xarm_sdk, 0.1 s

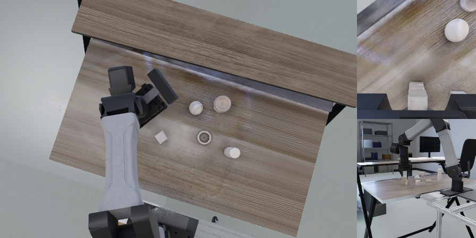R 330 146 53, 25 -21 -94, -61 -79 1, 27. Camera 276 18 848, 9 3 -100, 29 -96 0
arm.set_servo_cartesian([330.0, 146.5, 53.2, 179.4, -19.1, -37.5])
arm.set_gripper_position(305)

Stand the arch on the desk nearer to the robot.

arm.set_servo_cartesian([331.9, 147.6, 57.6, 180.3, -19.6, -37.9])
arm.set_gripper_position(0)
